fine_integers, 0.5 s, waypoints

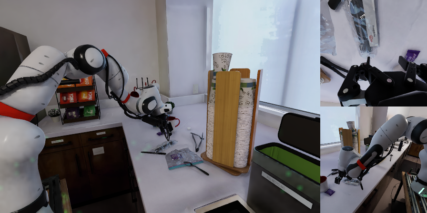R 707 219 54, 30 -1 -95, -4 100 -3, 81. Camera 130 -562 511, 55 79 -27, 81 -58 -5
70713,21929,5387,-652,28374,-294,8071

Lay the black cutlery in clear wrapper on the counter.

63301,15677,4283,-2122,28619,319,8800
